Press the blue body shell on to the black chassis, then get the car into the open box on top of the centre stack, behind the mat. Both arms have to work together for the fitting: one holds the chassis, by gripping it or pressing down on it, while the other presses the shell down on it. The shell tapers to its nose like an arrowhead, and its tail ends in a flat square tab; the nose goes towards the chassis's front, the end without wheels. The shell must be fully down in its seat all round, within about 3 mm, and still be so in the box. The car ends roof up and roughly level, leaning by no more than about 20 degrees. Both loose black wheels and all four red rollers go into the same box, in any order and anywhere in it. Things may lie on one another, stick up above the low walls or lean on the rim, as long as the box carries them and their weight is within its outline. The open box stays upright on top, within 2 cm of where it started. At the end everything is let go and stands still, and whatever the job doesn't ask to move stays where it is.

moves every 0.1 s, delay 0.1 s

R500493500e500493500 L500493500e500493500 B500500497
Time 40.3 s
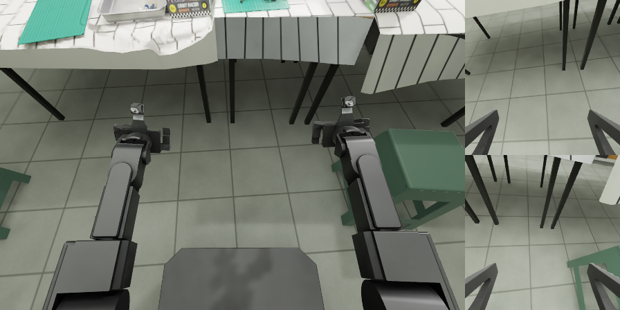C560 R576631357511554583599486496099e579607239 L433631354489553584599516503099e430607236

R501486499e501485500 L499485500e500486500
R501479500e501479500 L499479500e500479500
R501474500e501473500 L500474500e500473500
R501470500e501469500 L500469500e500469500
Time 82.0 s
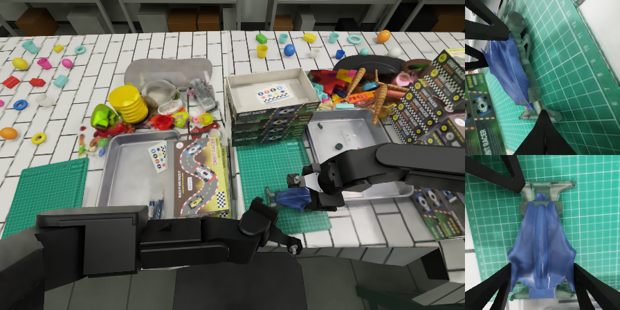C561 R549634297472596501499498600065e624545278 L527638291548568555470572437000e428588273

R500510500 L499502499
R500508500 L499502499
R500508500 L499502499
R500508500 L499502499
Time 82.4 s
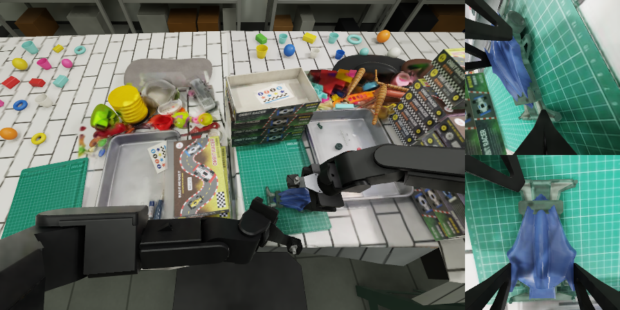C561 R549634297472596502499498600065e624546278 L527638291548568555470572437000e427588273

R500508500 L499502499
R500508500 L499502499
R500508500 L499502499
R500508500 L499502499
R500508500 L499502499
R500506500 L497487497
R500505500 L494473494
R500503500 L490461491
R501502500 L489453491502501496500
R500501500 L491454493502501495500
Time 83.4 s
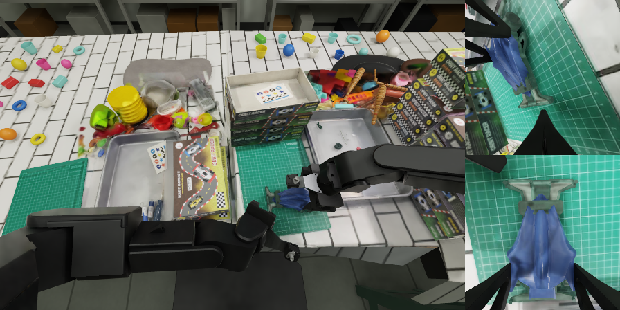C561 R548634298472596502499498600065e624546278 L521632286544572554466569436000e424586273

R501499500 L498450499502501494500
R500496500 L501449503502500495500
R500495500 L504450507503500495500
R500496500 L505464508503500495500
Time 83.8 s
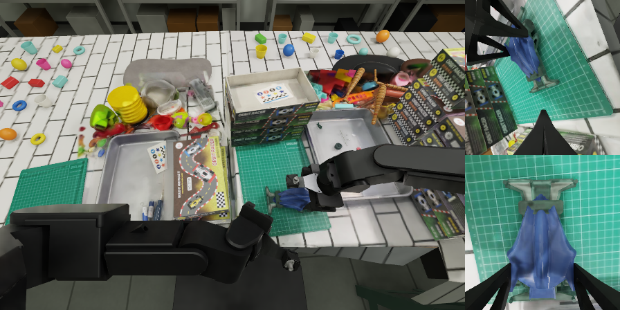C561 R548634297473596501499498600065e624546278 L519622283545572553466568436000e420584273

R499489500 L505476508503500495500
R499483500 L504483507502500496500
R499479503 L504483506502500496500
R500485504 L503483507502500496500
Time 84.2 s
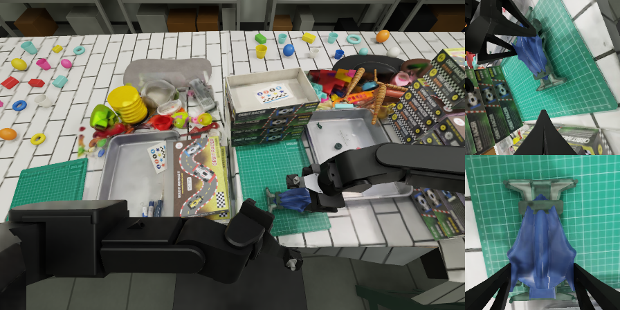C561 R548632296473596500499500600065e625545278 L519619284545571553466569436000e420583275

R499487504 L504483507502500496500
R499487503 L502488505
R499485505 L501494502
R499485505 L501497500
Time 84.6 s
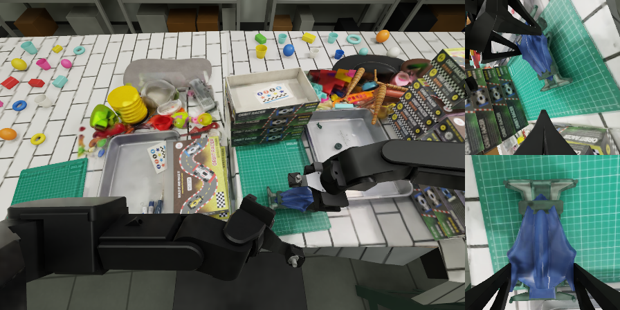C561 R549628296474596500499500600065e626542278 L520615285547569554468571437000e420583275

R499485505 L500498501
R499486504
R499488505
R499491505
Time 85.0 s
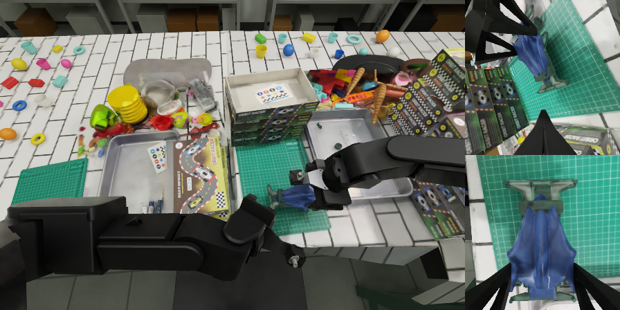C561 R549626296473596500499500600065e626541278 L520615285548569554468571437000e420583276

R500493505
R500493505
R500493505
R499495504
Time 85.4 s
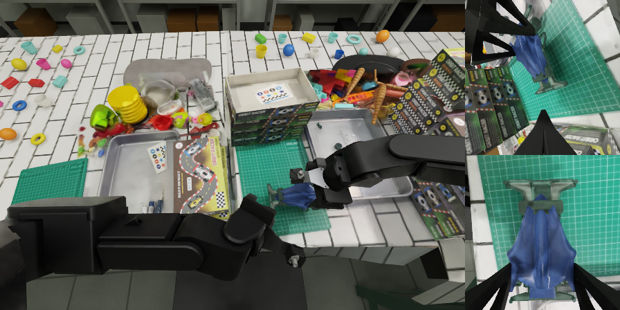C561 R549624297473596501499499600065e627541277 L520614285548569555468571437000e420583276

R499498501
hold
hold
R497488509
R494476518500499500490
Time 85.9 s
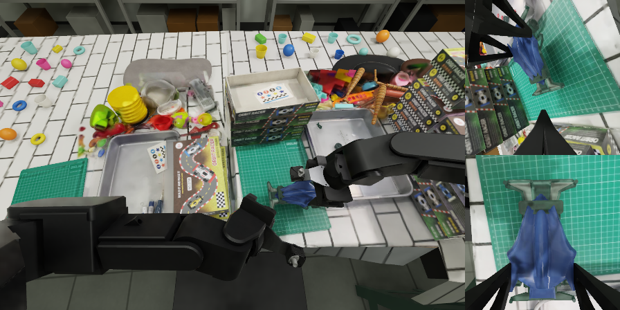C561 R548623297473596500499500600065e627539278 L520614285548569555468571437000e420583276

R490463534503497501490
R487458539502497501490
R485458542502498501490
R487460544503498500490
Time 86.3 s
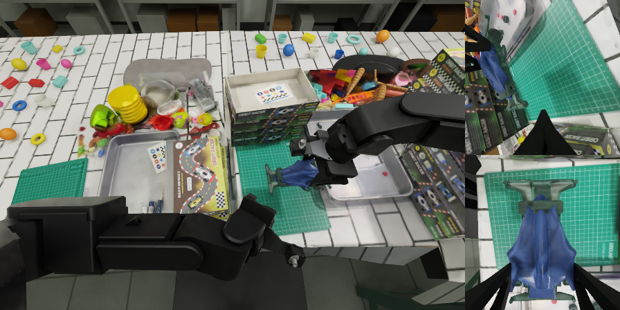C561 R545608306472596498495501600065e625532282 L520615285548569555468571437000e420583276

R489461544502498500490
R488461545
R489471545502500500490
R490480541
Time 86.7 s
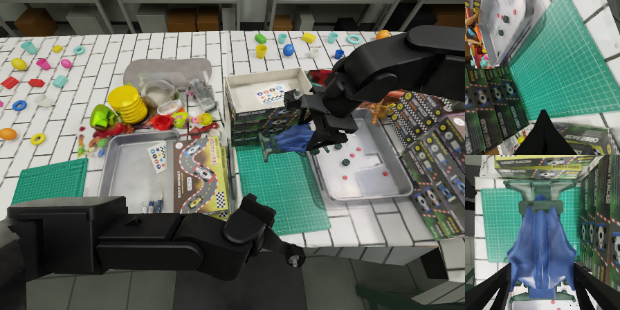C561 R541591321471596498491500600065e620524290 L520615285548569555468571437000e420583276

R491486538500500499490
R495492526
R493496531
R491499533500500500490
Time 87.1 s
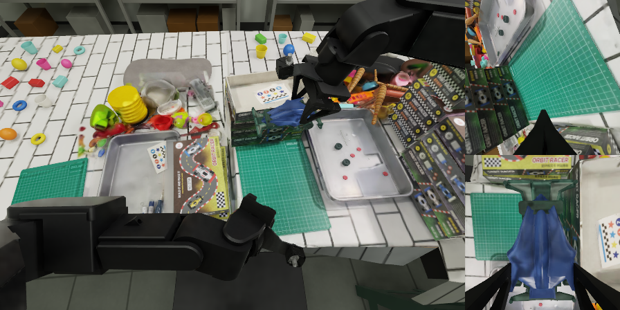C561 R538585332471596498488499599065e614519296 L520615285548569555468571437000e420583276

R487496542
R493497531
R494500531500502500490
R491502534
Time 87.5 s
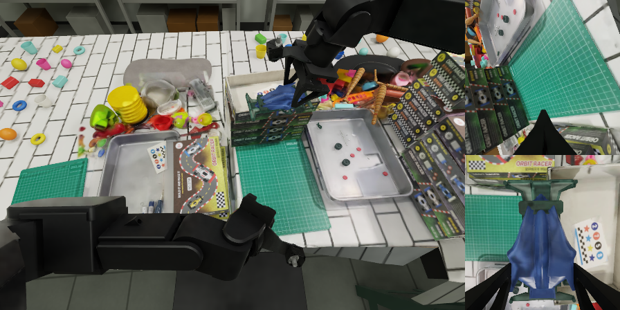C561 R534584342471596497486499599065e606518302 L520615285548569555468571437000e420583276

R487501544501501499490
R493500532
R497510529501503499490
R496520527
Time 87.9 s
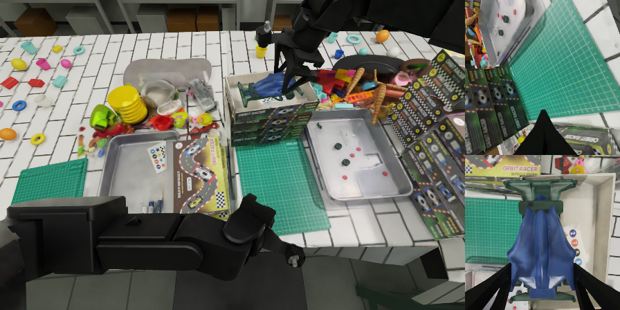C561 R531585354471596497483498599065e595518308 L520615285548569555468571437000e420583276

R492523528
R494519516499501500490
R500519508
R502520504
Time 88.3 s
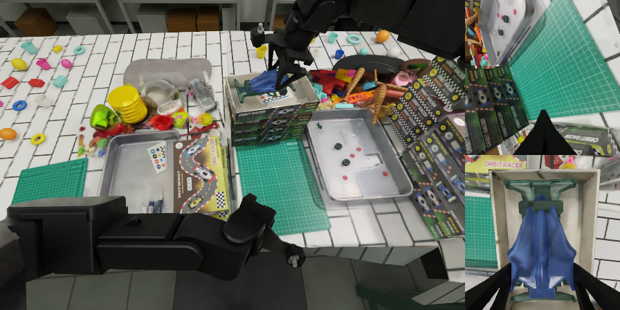C561 R528589361470595498483497599065e588521311 L520615285548569555468571437000e420583276

R501522501
R498520499
R497515500
R498512501
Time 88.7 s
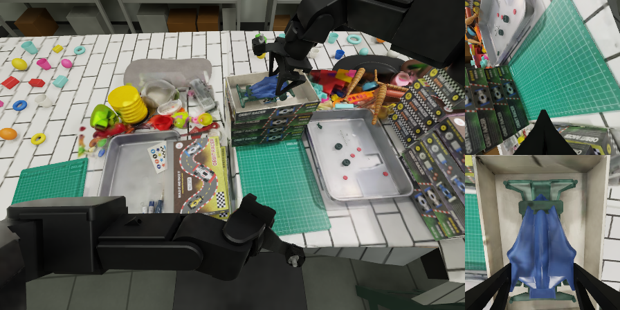C561 R529595362470595498484497599065e588524311 L520615285548569555468571437000e420583276

R499513501
R499514500
R498515500
R498512500
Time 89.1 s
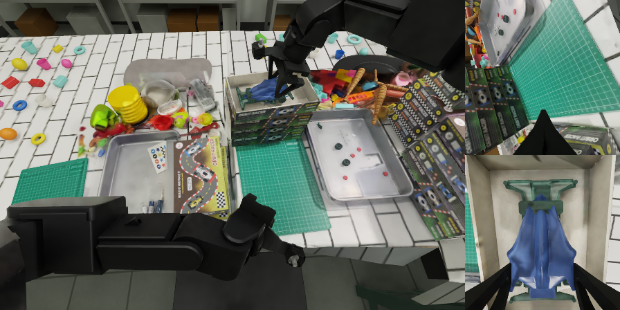C561 R529598362470595498484497599065e587525311 L520615285548569555468571437000e420583276

R498509500
R499507500
R499506500
R499506500
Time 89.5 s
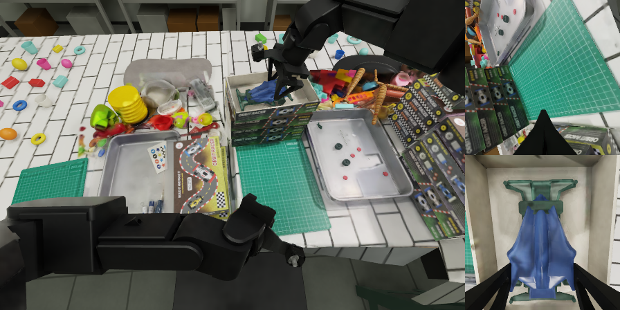C561 R529599362470595498485497599065e586526311 L520615285548569555468571437000e420583276

R498506500
R499505500
R499503499
hold
